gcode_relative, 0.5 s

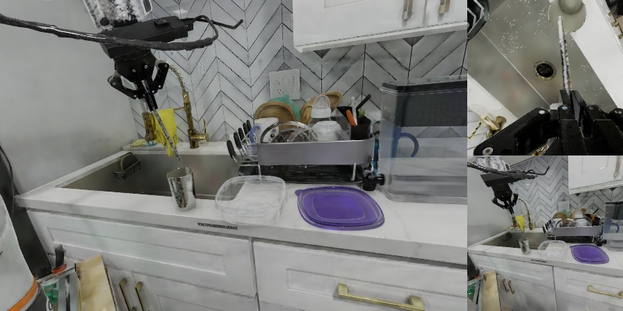R 345 78 516, 23 34 -91, -97 6 -22, 9. Camera 184 -480 557, 53 78 -33, 80 -59 -11

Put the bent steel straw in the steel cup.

G91 G1 X-12.8 Y5.8 Z-3.8 A-0.5 B0.7 C3.3 S0.0
